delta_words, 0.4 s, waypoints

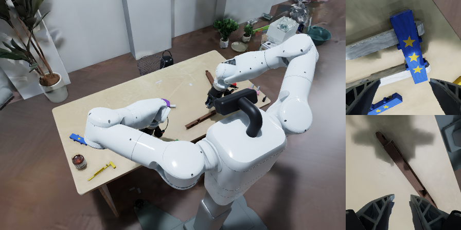R 190 996 860, -26 97 1, -1 0 -100, 21. L -166 1033 660, -39 92 0, -29 -12 -95, 66. Camera 1099, 0 78 62, 100 0 0

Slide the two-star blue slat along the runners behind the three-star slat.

R left 1 tipleft 1 close 1 L left 70 up 10 away 50 tipnear 7 cw 25 tipright 10 open 1
